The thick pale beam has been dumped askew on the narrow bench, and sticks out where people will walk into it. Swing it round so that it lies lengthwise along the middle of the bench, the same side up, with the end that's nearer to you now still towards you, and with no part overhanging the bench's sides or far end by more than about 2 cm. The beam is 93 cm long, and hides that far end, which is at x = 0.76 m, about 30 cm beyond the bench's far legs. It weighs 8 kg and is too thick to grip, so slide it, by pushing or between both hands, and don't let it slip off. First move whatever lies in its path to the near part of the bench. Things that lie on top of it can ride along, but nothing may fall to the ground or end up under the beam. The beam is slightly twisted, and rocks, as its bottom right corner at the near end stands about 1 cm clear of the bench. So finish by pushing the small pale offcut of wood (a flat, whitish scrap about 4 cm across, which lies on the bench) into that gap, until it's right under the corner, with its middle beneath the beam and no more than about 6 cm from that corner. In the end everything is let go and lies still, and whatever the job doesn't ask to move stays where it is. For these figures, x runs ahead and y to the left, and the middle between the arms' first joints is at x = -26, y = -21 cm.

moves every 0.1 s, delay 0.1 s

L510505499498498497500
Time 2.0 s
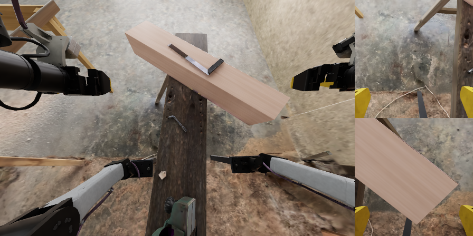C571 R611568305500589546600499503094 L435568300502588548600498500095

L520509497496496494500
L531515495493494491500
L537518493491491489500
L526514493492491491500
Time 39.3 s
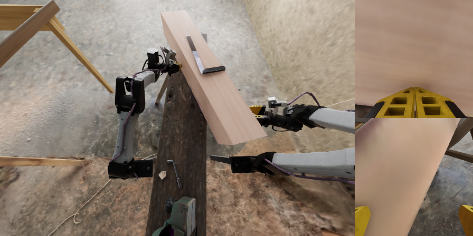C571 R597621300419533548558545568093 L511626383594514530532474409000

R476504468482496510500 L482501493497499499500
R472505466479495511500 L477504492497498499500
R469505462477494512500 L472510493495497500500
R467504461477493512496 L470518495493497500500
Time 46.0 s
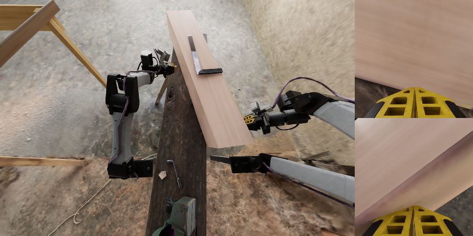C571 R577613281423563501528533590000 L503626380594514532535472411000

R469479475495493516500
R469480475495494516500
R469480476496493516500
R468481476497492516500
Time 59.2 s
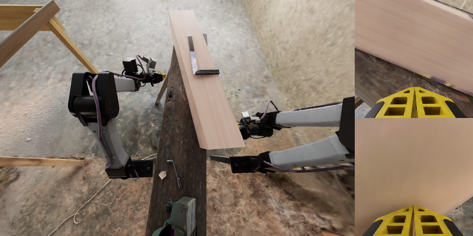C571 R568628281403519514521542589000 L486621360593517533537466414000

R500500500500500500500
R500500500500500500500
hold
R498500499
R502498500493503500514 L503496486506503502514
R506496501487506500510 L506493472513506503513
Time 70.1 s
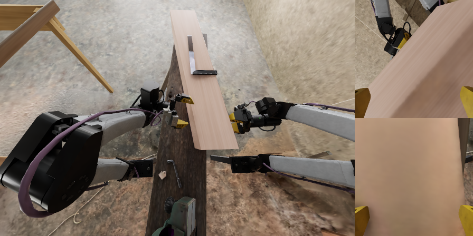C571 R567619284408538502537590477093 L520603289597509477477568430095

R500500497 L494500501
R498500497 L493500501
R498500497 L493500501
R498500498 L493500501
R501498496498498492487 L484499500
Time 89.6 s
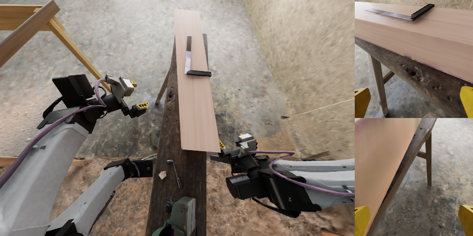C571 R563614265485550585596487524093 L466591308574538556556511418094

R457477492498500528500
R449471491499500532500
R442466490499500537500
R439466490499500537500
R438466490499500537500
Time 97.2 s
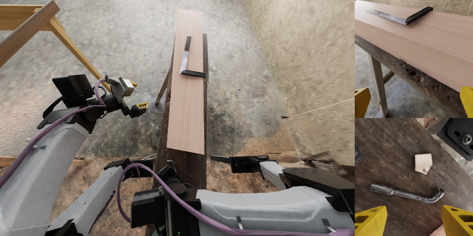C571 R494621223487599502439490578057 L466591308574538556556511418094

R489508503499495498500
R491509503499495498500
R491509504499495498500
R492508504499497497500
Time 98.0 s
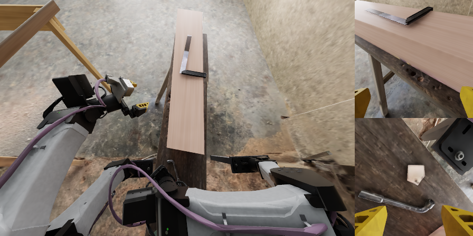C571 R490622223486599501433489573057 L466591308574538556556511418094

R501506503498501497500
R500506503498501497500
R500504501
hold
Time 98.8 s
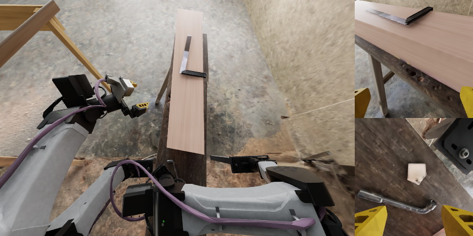C571 R490623224489599500433493574056 L466591308574538556556511418094

R496509498501500498495
R492520497501501495495
R489531496502502493500
R492536497502502491500
R497530498502502492500
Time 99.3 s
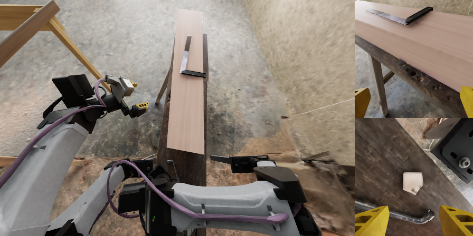C571 R486631224494600500433496574052 L466591308574538556556511418094

R499522498502502494500
R499516498502502496500
R499514498501502497500
R501512499501502497500
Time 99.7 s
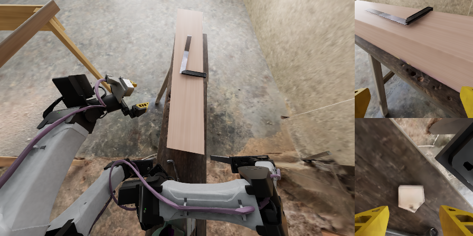C571 R485637224499600500434499575052 L466591308574538556556511418094

R502512499501502497500
R502511499
R502511499
R502511499
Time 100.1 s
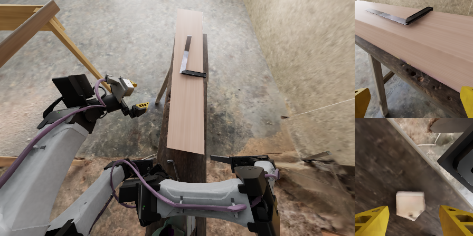C571 R485639224500600501434500575052 L466591308574538556556511418094

R502513499
R503514499
R504515499
R504514499501501498500
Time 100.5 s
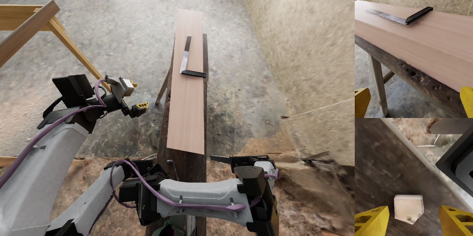C571 R484640223499600500434499575052 L466591308574538556556511418094

R505512499501501498500
R505511499501501498495
R505510499501501498495
R505509499501501498492
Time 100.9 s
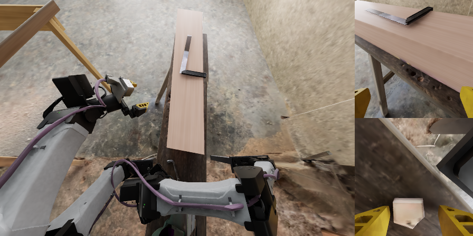C571 R484641223499600500434499575048 L466591308574538556556511418094

R505509499501501497492
R505508499502501498492
R504507500502501498492
R504507500502500498492
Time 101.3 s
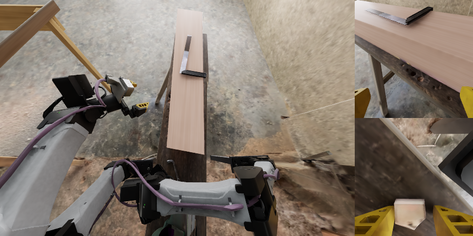C571 R485641223500600500435499576035 L466591308574538556556511418094

R503507501501500498492
R502507502501500498492
R502507502501500499492
R502507502501500499492
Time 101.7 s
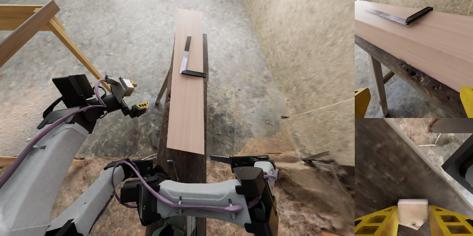C571 R485641223500600501434499576030 L466591308574538556556511418094

R502507502501500499495
R502507502501500499495
R502507502501500499506
R502507502
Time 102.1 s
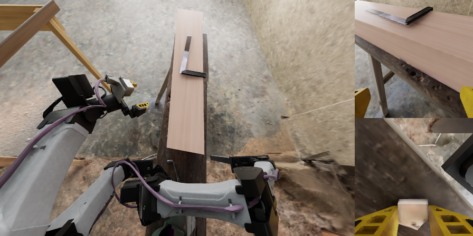C571 R485641223500600501434499576030 L466591308574538556556511418094

R502507502
R502507502
R502507502
R502507502
R502507502
R502507502
R502507502
R502507502
R502507502
R502507502
R502507502
R502496502
R502485502
R506472504501498499500
R509458505501496499500
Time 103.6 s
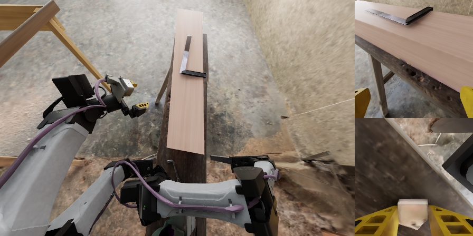C571 R486640223502600501434501575030 L466591308574538556556511418094

R519456509501491500500
R528455513501485502500
R537458517500480503500
R538462519500477505500
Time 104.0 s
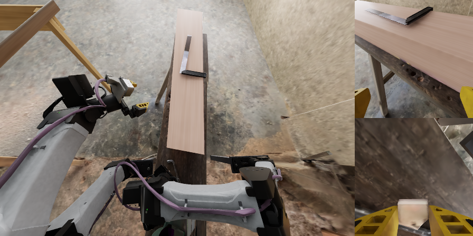C571 R495635224507600501427504568030 L466591308574538556556511418094

R524469517499481507500
R521475517499479508500
R521479516499476508500
R525481515499473507500
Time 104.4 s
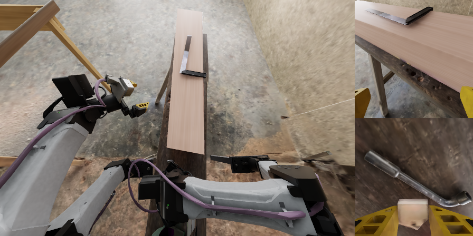C571 R507632228508600501416506553030 L466591308574538556556511418094

R523479514499472508500
R518480512499471508500
R518483511499470508500
R519485511499470507500
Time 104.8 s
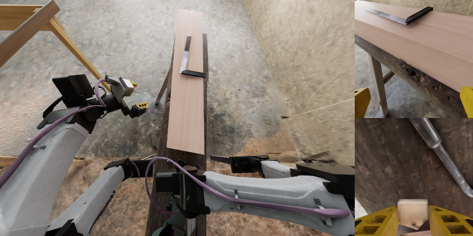C571 R518631231506600501404506527030 L466591308574538556556511418094

R520486511499471506500
R519486511499472506500
R518488511499473506500
R514494509500477506500
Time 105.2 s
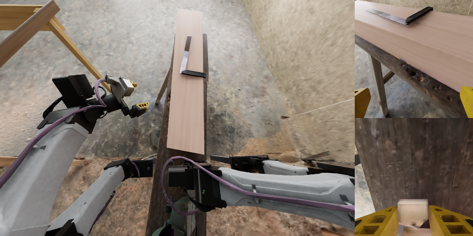C571 R525632233506600500400506505030 L466591308574538556556511418094

R510500508500481506500
R502506505500487506500
R497507505500491506500
R493504505500495507500
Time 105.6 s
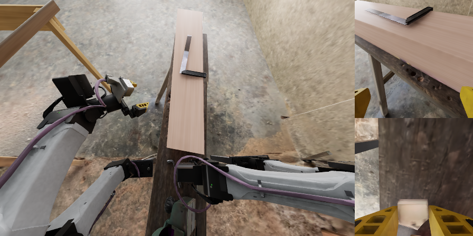C571 R530636234506600500401506490030 L466591308574538556556511418094

R492503504500497506500
R493503504500498505500
R494502504500498504500
R496501504
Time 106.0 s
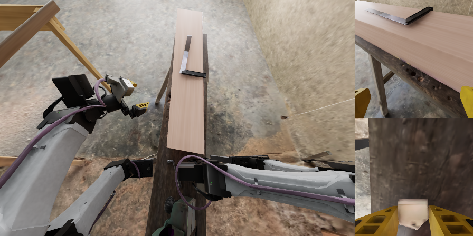C571 R529639234501600500401502488030 L466591308574538556556511418094

R497502504
R498503504
R498502504
R499501504
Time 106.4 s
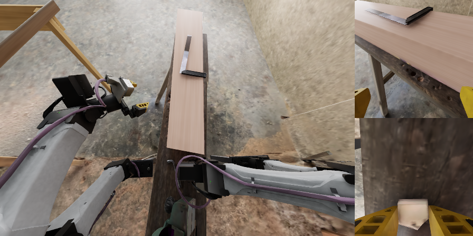C571 R528641234501600500401501488030 L466591308574538556556511418094

R498500504
R498500504500500501522
R498500504500500501522
R496500503500499502514
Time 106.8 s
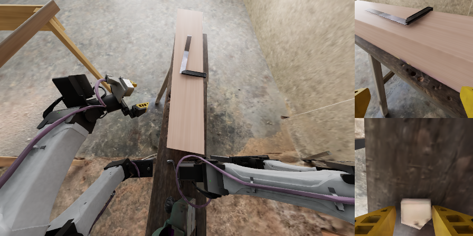C571 R530641235504600500401504488050 L466591308574538556556511418094

R492501503500499504500
R492501503500499504500
R492501503500499504500
R492501503500499504500
R492501503500499504500
R492501503500499504500
R492501503500499504500
R492501503500499504500
R492501503500499504500
R492501503500499504500
R492501503500499504500
R492501503500499504500
R492501503500499504500
R492501503500499504500
R492501503500499504500
R492501503500499504500
R492498502501499504500
R493495501502499504500
R494493496508498504500
R494492492513497504500
R495492489516496505500
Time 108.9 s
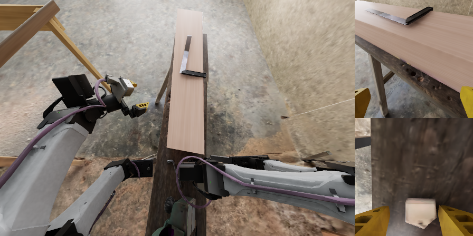C571 R530641233503600506401504486051 L466591308574538556556511418094

R498492491515497505500
R499493497514500505500
R500493500513501504500
R500492499512500505500
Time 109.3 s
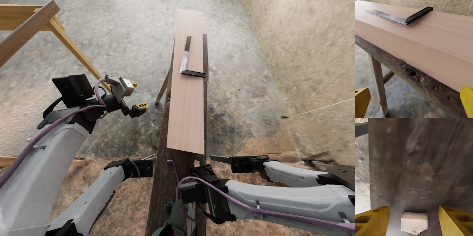C571 R530641228499598519402503482051 L466591308574538556556511418094

R500493498512499505500
R501493498512499505500
R499493500509500504495
R498493503506501503495
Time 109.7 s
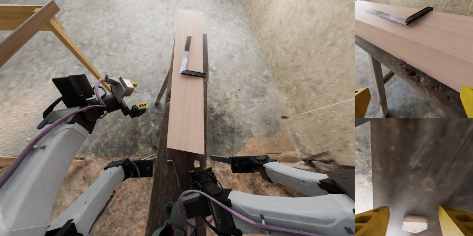C571 R531641226496596528402502480050 L466591308574538556556511418094

R498493505503501502492
R498494505502501502492
R498494504502501502492
R499494504502501502492
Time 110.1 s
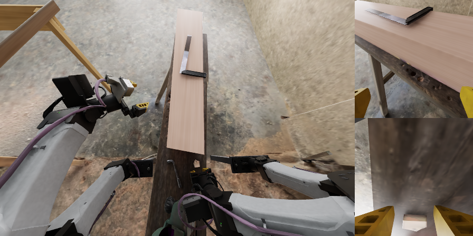C571 R530641227495595530402501481037 L466591308574538556556511418094

R499494503501500501492
R499495502501500501492
R499495501500500501492
R500495500500500501492
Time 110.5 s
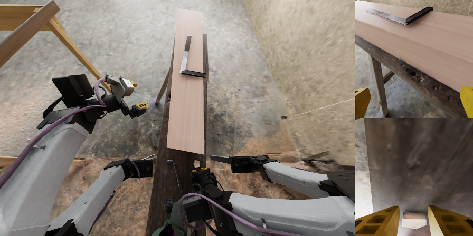C571 R530640227495595531402501481026 L466591308574538556556511418094

R500496500500500501492
R499496500500500501492
R499497500500500501494
hold
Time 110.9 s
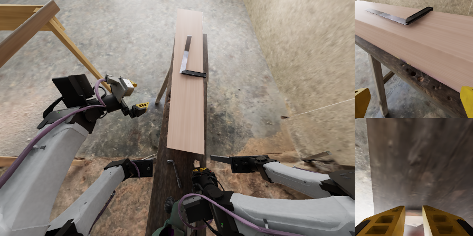C571 R530640227495595531402501481016 L466591308574538556556511418094

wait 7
R499501502
R498503504
R497504508502499500500
R497505512503499501500
R496505516503499501500
R497506518503499501500
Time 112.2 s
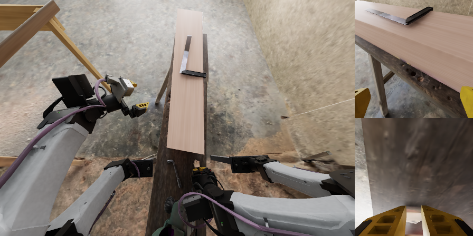C571 R529639230494594532402500482015 L466591308574538556556511418094

R497505519503498500500
R497505519504498500500
R498505520504498500500
R498505520504498500500
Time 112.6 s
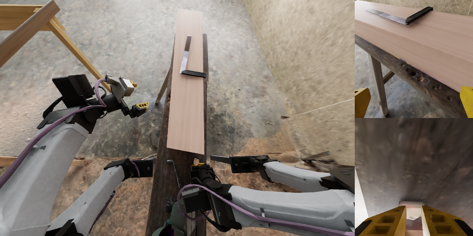C571 R528639235492593535402499482015 L466591308574538556556511418094

R499506521504498499500
R498506521505498499500
R499506521505498499500
R499506520505498499500
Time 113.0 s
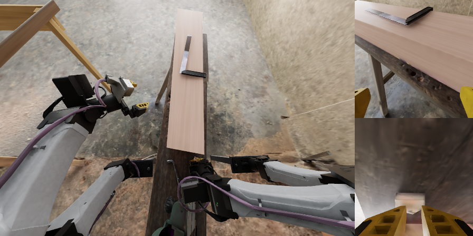C571 R527639240492592538402498482015 L466591308574538556556511418094

R499506519504498498500
R499506518503498498500
R499507516502498498500
R499507513502497498500
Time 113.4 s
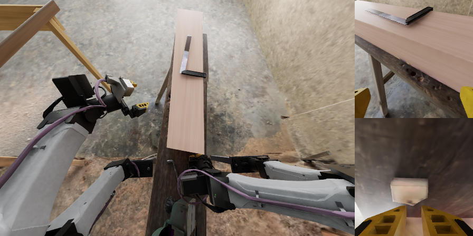C571 R526639245492591540402499483015 L466591308574538556556511418094

R500507509501497498500
R500508509501497498500
R501508510
R501508509
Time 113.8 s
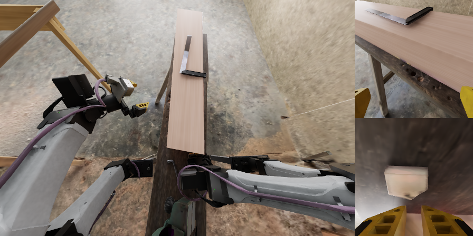C571 R525639247491591540402499481015 L466591308574538556556511418094

R501507511
R500507513
R500507513
R500506513503500499500
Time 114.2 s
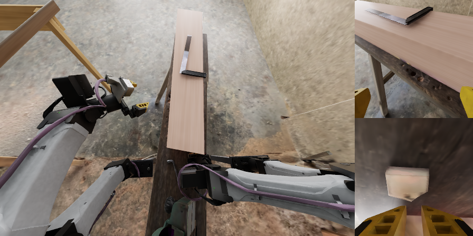C571 R525639247491592538402499480015 L466591308574538556556511418094

R501506513504500499500
R500506513504501499500
R500506513504501499500
R500506513504501499500
R500505513504500499500
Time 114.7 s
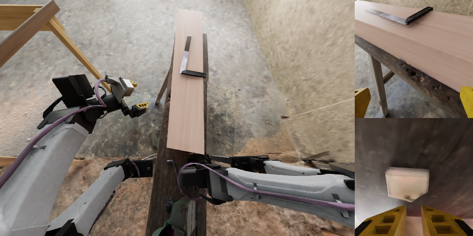C571 R525640247491593537402499480015 L466591308574538556556511418094

R501505513505500499500
R502504512505501499500
R501503512506501499500
R501503513506501499500
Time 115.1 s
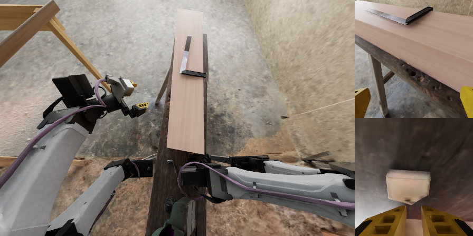C571 R525640247491593536402499479015 L466591308574538556556511418094

R501503513506501499500
R501502513506501499500
R501502513506502499500
R501502513506502499500
R501502513506502499500
R501502513506502499500
R502500507506502499530
R504499502506502499530
R508495497506502498540
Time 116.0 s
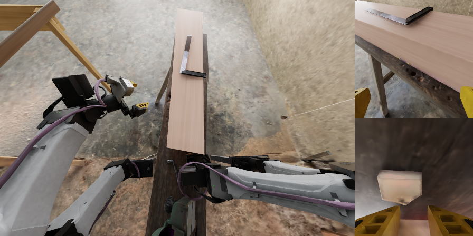C571 R523640246488593536402495479050 L466591308574538556556511418094

R513493493507502495526
R514492490506501495514
R511493485501501496500
R508490476
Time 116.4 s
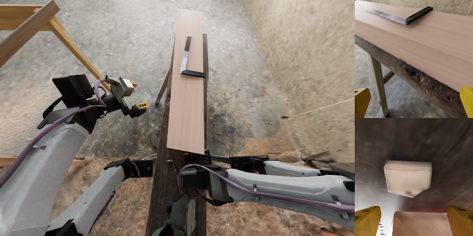C571 R526639248492589544402501481069 L466591308574538556556511418094

R506486471497500499500
R504487473496500500500
R504490478496500500500
R504493484496500500500
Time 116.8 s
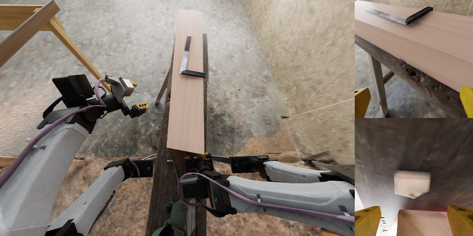C571 R527637244492589545402501481069 L466591308574538556556511418094

R503493486496500500500
R502493485495500500500
R502493485495500500500
R501494486495499501500
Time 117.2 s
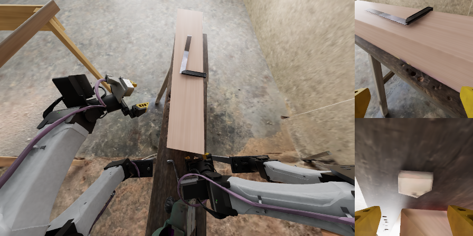C571 R527636243493589545402502481069 L466591308574538556556511418094

R501497490496500500500
R502500494
R501502497
R500502498
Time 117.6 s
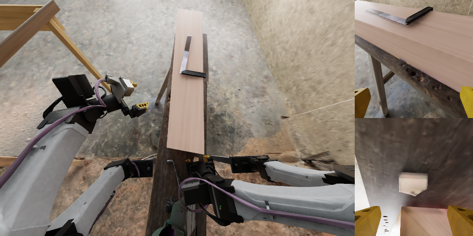C571 R528635241493591542402500481069 L466591308574538556556511418094

R500502499
hold
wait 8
R501502495498500500495
R502503488495501499495
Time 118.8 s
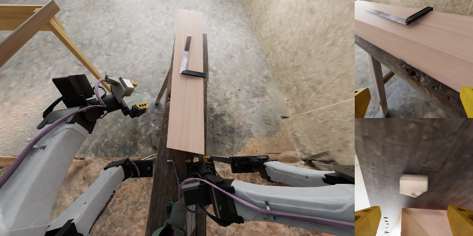C571 R528635241493591541402501481068 L466591308574538556556511418094

R503505481492502499492
R504505478490503498492
R505505481491503498492
R506506484492503497492
